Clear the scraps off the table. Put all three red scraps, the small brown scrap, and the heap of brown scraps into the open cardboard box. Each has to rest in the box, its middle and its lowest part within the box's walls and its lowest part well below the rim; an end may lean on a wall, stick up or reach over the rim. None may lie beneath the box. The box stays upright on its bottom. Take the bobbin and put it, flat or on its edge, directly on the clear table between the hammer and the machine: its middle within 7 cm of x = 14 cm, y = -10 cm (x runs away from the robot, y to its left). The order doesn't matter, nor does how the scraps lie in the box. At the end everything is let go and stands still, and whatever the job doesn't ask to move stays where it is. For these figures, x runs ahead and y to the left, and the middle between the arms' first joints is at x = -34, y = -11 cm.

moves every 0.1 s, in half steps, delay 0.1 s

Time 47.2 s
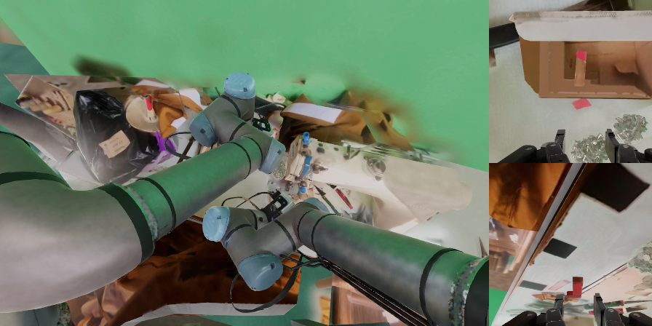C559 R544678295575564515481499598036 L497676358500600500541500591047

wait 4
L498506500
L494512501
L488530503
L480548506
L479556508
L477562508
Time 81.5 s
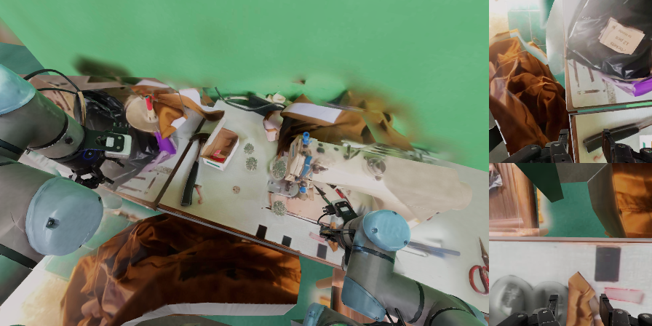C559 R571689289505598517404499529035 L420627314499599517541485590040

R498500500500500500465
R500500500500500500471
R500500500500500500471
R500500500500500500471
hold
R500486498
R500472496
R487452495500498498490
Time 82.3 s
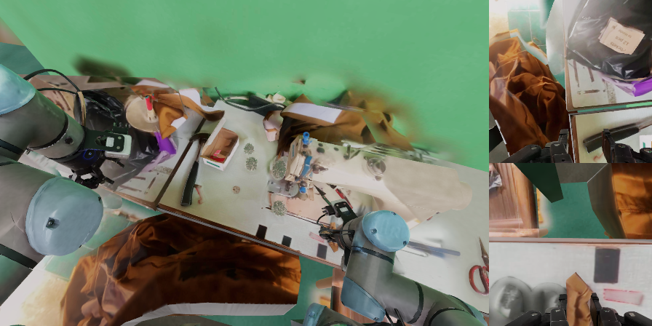C559 R571688289504599517404499529029 L420627314499599517541485590040

R480434498502494498490
R446428503503482494490
R417428510507472491490
R376434528507458487490
R342440544506446483490
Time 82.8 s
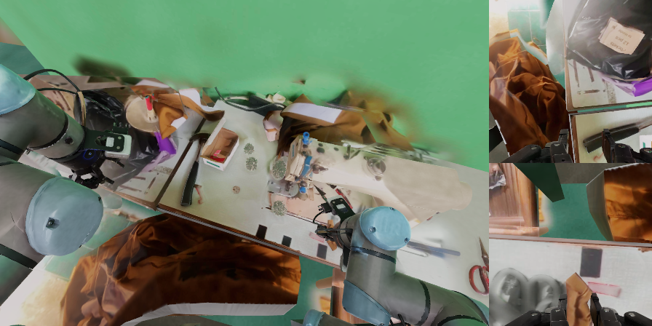C559 R564679289506598518402502521029 L420627314499599517541485590040

R317448563502440480490
R302456574498436478490
R298458589494434477490
R297462599491432475490
R304464614485430475490
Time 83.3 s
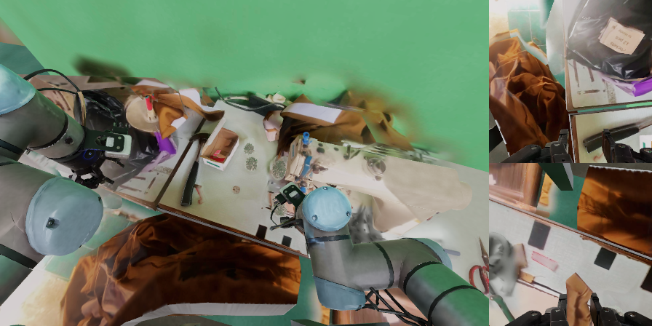C559 R537671300510597520401512489029 L420627314499599517541485590040

R316466627484430478490
R336468647480428482490
R356470663477426486490
R379472679473424493490
R399476691472424499490
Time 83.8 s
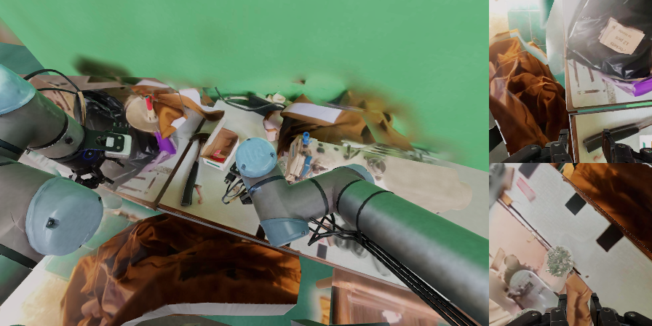C559 R512666321513598515414519452029 L420627314499599517541485590040

R411480698472424505490
R422484703473424511490
R429492696475430513490
R434500687479434514490
R440512667483444512490
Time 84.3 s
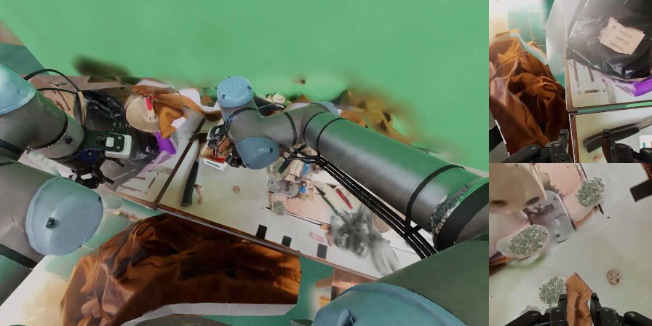C559 R499664351506600505439507421029 L420627314499599517541485590040

R443524650487450511490
R450536620491462507490
R453546593495472507490
R462546564496482504490
R468544543498490502490
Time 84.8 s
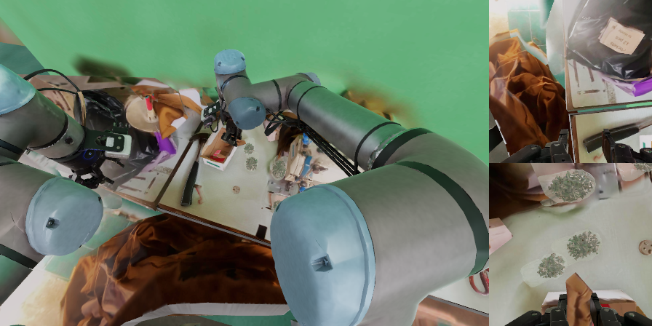C559 R491668370501600500457500410029 L420627314499599517541485590040

R475536527
R480530516
R485522510
R489516507
R492510505500500500514
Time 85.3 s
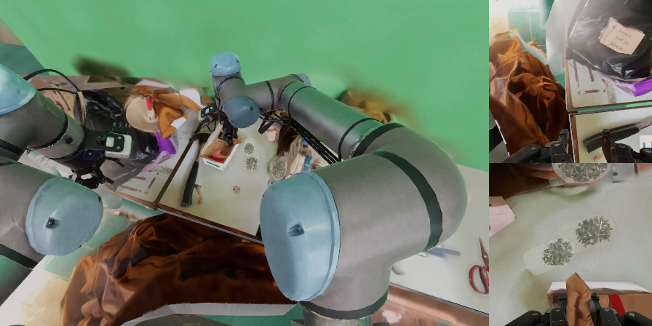C559 R488673373500600499459499409029 L420627314499599517541485590040

R496506502500500500511
R498502502500500500511
R498500502500500500511
R498500502500500500506
hold
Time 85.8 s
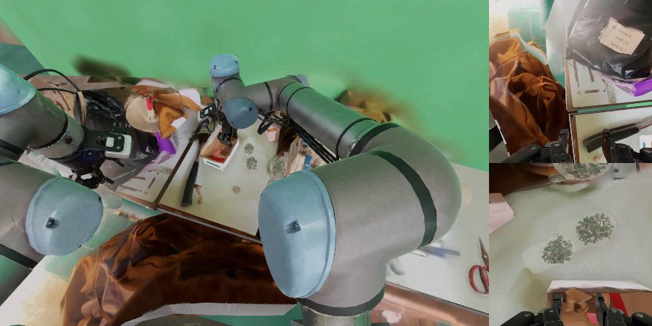C559 R487674374500600499459499409039 L420627314499599517541485590040

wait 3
R508492495
R513482493
R520460484502500502500
R528438477503500506500
R521414466507500513500
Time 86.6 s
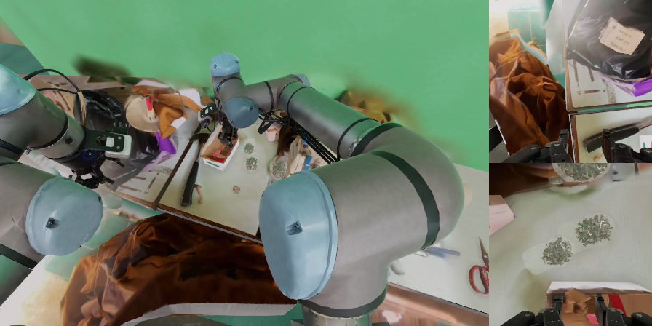C559 R488671373500600499459499409039 L420627314499599517541485590040

R512400457510500521500
R499396454513500525500
R491400453513500527500
R488416461513500525500
R489430467510500521500
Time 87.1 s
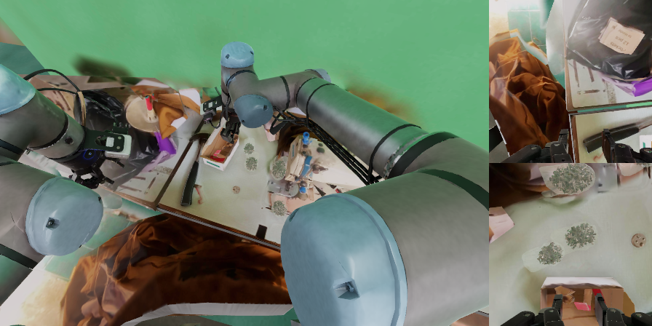C559 R489658366489599504459499409039 L420627314499599517541485590040

R492448477508500515500
R492460483505500512500
R495472488505500508500
R497480492503500506500
R499486494
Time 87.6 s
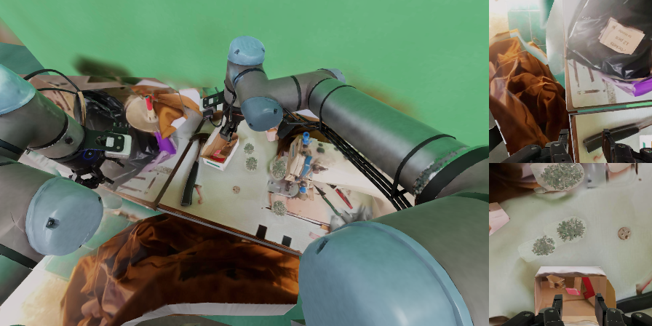C559 R488652363482598507459499409039 L420627314499599517541485590040

R500490498
R502492498
R502494500
R502494500
R502496500
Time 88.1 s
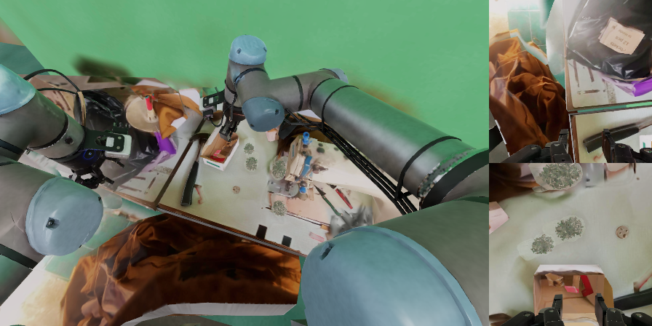C559 R487651363481598507459499409039 L420627314499599517541485590040

hold
hold
hold
hold
hold
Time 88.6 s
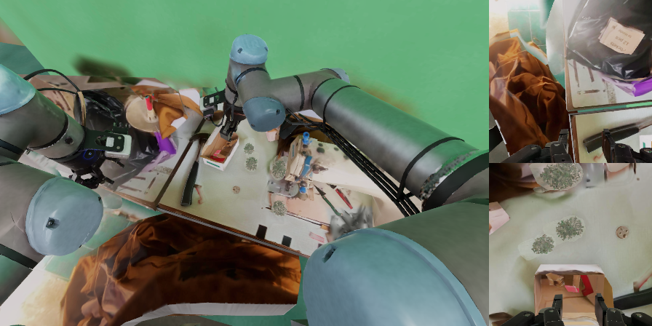C559 R488650363481598508459499409039 L420627314499599517541485590040

hold
hold
hold
hold
hold
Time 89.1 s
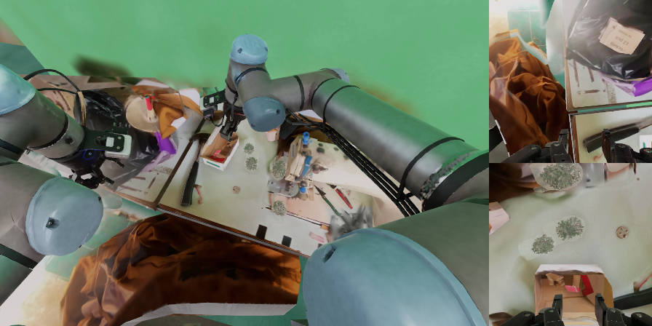C559 R488650363481598508459499409039 L420627314499599517541485590040

hold
hold
hold
hold
hold
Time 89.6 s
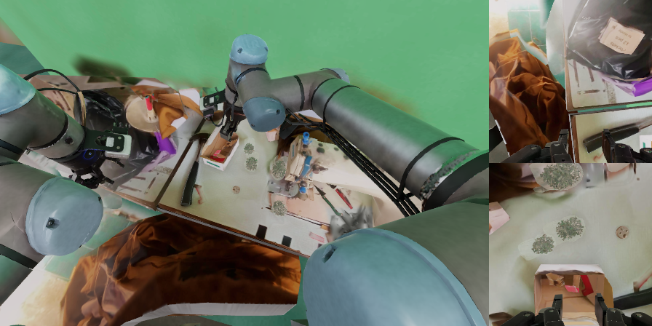C559 R488650363481598508459499409039 L420627314499599517541485590040

done
